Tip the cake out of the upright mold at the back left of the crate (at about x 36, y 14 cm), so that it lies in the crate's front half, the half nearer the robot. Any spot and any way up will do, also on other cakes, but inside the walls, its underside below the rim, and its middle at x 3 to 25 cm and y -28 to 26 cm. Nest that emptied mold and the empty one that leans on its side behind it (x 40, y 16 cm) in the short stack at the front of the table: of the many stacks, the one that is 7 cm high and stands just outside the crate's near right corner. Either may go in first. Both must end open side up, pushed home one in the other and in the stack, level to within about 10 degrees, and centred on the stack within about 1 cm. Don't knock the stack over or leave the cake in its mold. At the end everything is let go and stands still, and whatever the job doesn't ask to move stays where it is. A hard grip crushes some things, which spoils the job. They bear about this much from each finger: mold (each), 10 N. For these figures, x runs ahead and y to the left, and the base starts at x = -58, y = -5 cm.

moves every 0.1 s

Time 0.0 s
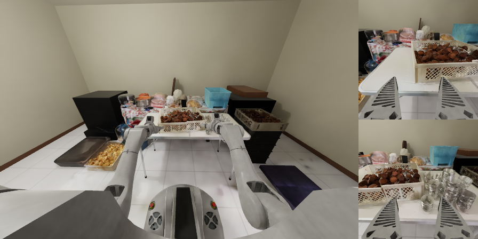C527 R563613445500543590600500500119e551594287 L448617440501543590600499499119e436595284 E500527

R510490493502502500500 L495499494 E499503
R520482487504504499500 L490498489499501500500
R526481482504505499500 L487499485
R517492487502503499500 L491500490
R519491487502503499500 L493501490499501500500
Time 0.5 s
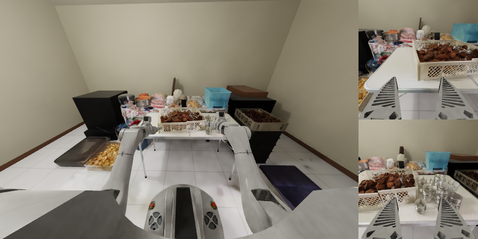C527 R571604440505538592600499495119e551596282 L444616436502543590600499498119e433596282 E500527

R524485484503504499500 L491499488
R528480481504505499500 L486498485498501500500
R518490488502503499500 L492500490
R519491488502503499500 L492500491
R524485484503504499500 L491499488499501500500
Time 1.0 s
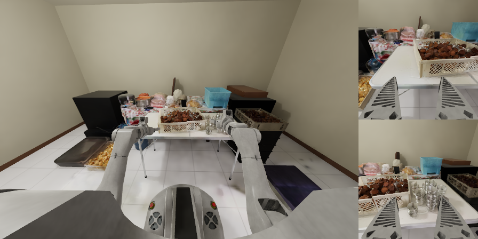C527 R581595433511532594599499489119e552599277 L440615431504545589600499496119e430596278 E500527

R527481481503505499500 L487499485
R517490488502503499500 L492499490
R518490488502503499500 L492500490499501500500
R523484485503504499500 L491499487498501500500
R526479482504505499500 L486499485
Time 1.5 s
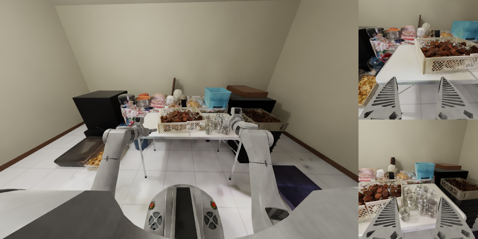C527 R591586426517526595599499483119e554600274 L435614425504547588600500495119e426596275 E500527

R517489488502503499500 L493499490
R518490488502503499500 L492500490499501500500
R523485484503504499500 L491499488499502500500
R524482483504505499500 L488499486
R516488488503503500500 L493500490499501500500
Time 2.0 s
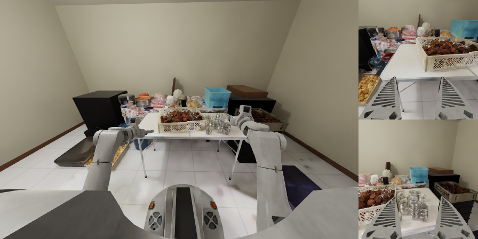C527 R599579420522521595597499477119e554601271 L431614420505547588600500494119e422596271 E500527

R514490490502503500500 L494500492
R513489491502502499500 L494499492499501500500
R512491491502502499500 L494500492
R511494492 L495500494
R508494494501502500500 L496500495
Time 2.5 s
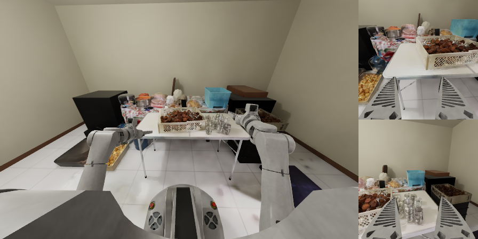C527 R606573416526517595596499473119e555601269 L428613417506549587600500493119e419596269 E500527

R506496496 L497500495
R505498496501501500500 L498500496499500500500
R506497496 L498500496e493497499
R505496496 L498499497e492497498
R504496497501501500500 L494499497
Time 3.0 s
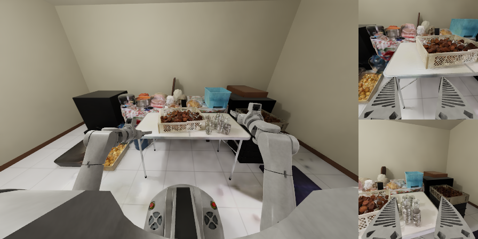C527 R609571414528515595596499472119e555602269 L427613415507549587600500493119e418595268 E500527

R503498497 L496500497
R502499498 L498500498
hold
hold
hold
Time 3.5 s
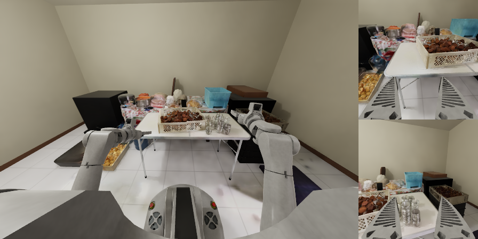C527 R609570414528515595596499471119e555602269 L427613415506549587600500493119e417595267 E500527

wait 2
B505499500
B510498499
B515497499
B519496499
B521495498
B522495498
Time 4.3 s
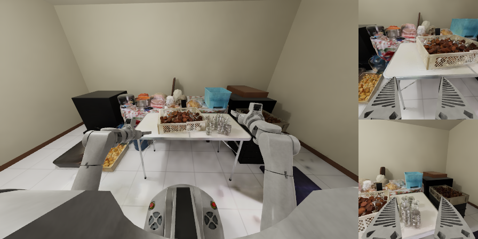C527 R609571414528515595596499471119e554602269 L426614415506549587600500493119e417596267 E500527

B522494498
B522494498
B522494498
B522494498
B522494498
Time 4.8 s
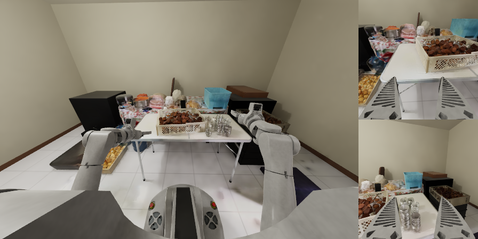C527 R610567414529515594596499470119e555598269 L427610416507549587600500492119e417592269 E500527

B522494498
B522494498
B522494498
B522494498
B522494498
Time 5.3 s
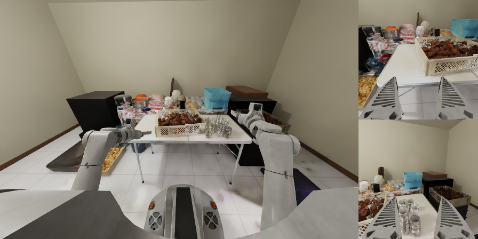C528 R609576412529515595596499471119e555607267 L426618413506549587600500493119e417600266 E500527

B522494498
B522494498
B522494497
B522494498
B522494498
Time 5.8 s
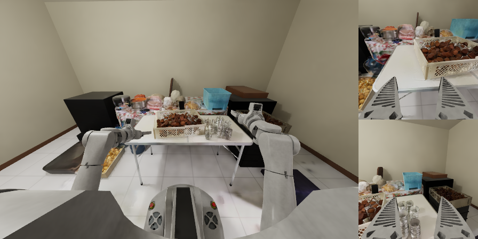C527 R607570416529515595596499471119e552601271 L424612417506549587600500493119e414594270 E500527

B522494498
B522494498
B522494498
B522495498
B522495498
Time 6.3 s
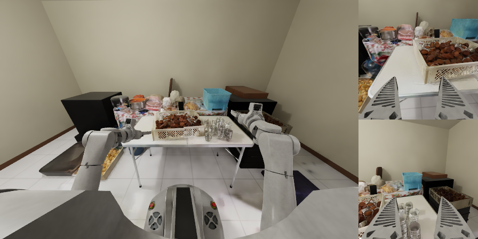C527 R611570413528515595596499471119e557601268 L428612414506549587600500493119e419594267 E500527

B522494498
B522494498
B522494498
B522494497
B522494497
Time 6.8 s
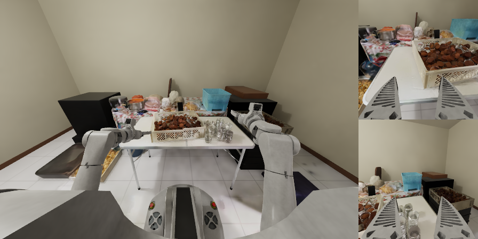C527 R609569413529515595596499471119e554600269 L426611416507549587600500492119e416594268 E500527

B522494498
B522494498
B522494498
B522494498
B522494498
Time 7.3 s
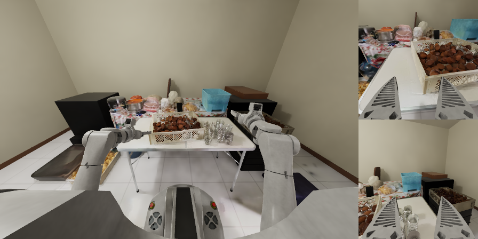C527 R615571411529515595596499471119e560601266 L432613412506549587600500493119e422595265 E500527

B522494498
B522494498
B522494498
B522494498
B522494498
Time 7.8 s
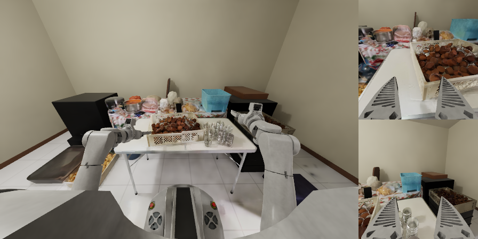C527 R611574414529515595596499471119e557605269 L428617415506549587600500493119e419599268 E500527

B522494498
B522494498
B522495498
B522495497
B523495497
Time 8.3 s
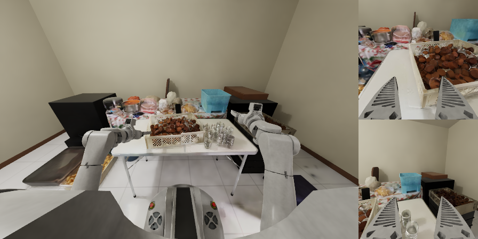C528 R609570414528515595596499472119e556601268 L426612413506549587600500494119e418594266 E500527

B523494498
B523494498
B522494498
B522494498
B522494498
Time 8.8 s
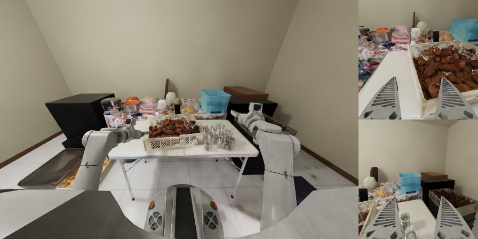C527 R610568413528515595596499471119e556599268 L427610414506549587600500493119e418592267 E500527

B522494498
B522494498
B522494498
B522494498
B522494498
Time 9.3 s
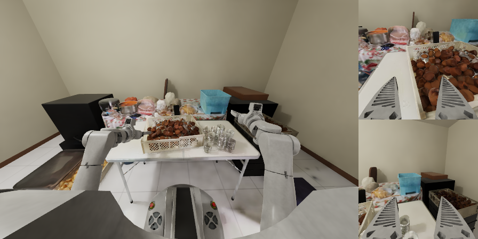C527 R610567413528515595596499472119e556598268 L427609413506549587600500493119e418591266 E500527

B522494498
B522494497
B522494497
B522494498
B522494498
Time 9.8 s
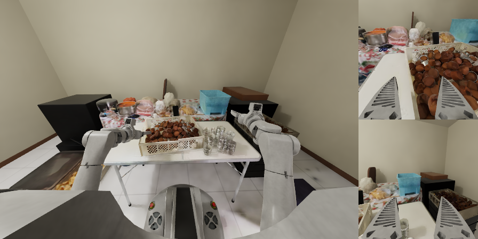C527 R610568412529515595596499471119e556599267 L428611413506549587600500493119e418593266 E500527

B522494498
B522494498
B522495498
B522495498
B523495498
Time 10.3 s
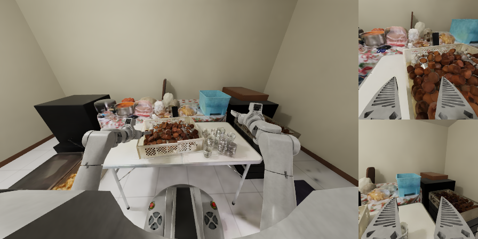C528 R607574411530515594595499469119e549605267 L424616415508549587600500491119e412598268 E500527

B523494498
B523494498
B522494498
B522494498
B522494497
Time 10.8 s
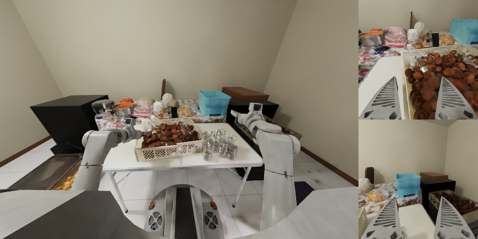C527 R610567415528515595596499472119e556598269 L427610415506549587600500493119e418592268 E500527

B522494497
B522494498
B522494498
B522494498
B522494498
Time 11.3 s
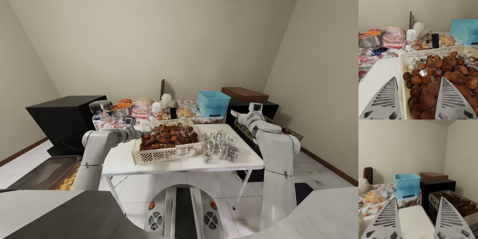C527 R610570412529515595596499471119e555601267 L427613414506549587600500493119e417595266 E500527

B522494498
B522494498
B522494498
B522495498
B522495498
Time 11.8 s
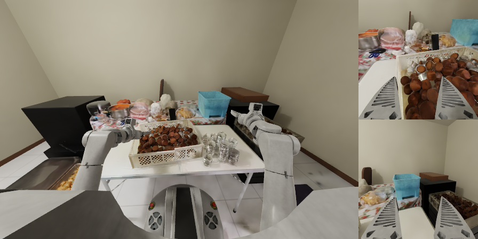C527 R610568415528515595596499472119e556599270 L427610415506549587600500493119e419592268 E500527

B522495498
B522494498
B523494498
B523494498
B523494498
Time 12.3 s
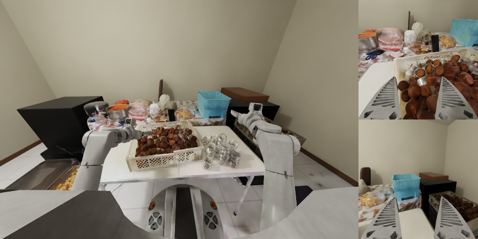C527 R612569416529515595596499471119e557600271 L429612418507549587600500492119e420594271 E500527

B522494498
B522494497
B522494497
B517495498
B512496499
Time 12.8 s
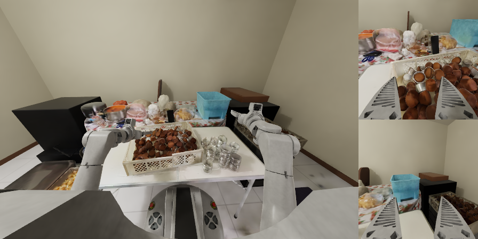C527 R611568411529515595596499471119e556599266 L429611413507549587600500492119e418593266 E500527

B508497500
B505498500
hold
hold
hold
hold
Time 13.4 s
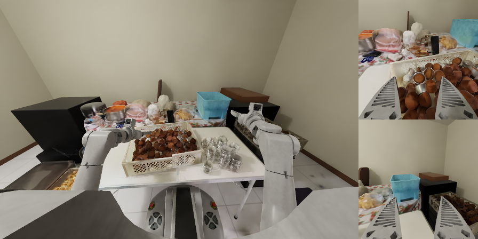C527 R611567412528515595596499471119e556598267 L428610413506549587600500493119e418591266 E500527

L501510508496501501460
L502518514494501501460
L502517516494501501465
L501509510497500501490
L501507509497500501495
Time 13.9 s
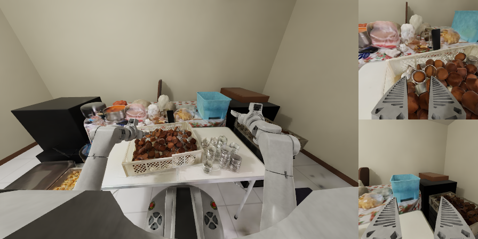C527 R611567412528515595596499471119e556598267 L428616418506556583600501492064e417589273 E500527

L502510508497501501500
L501509508497501501500
L501506507
L502504507498500501500
L502504506
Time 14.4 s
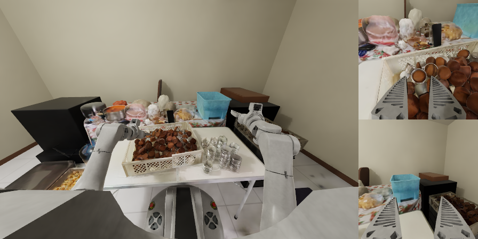C527 R611567412528515595596499471119e556598267 L429620421506560580600501491064e417587278 E500527

L501504505498500500500
L501505505e495494506
L502505505498501501500e495494506
L500503503
L501500502
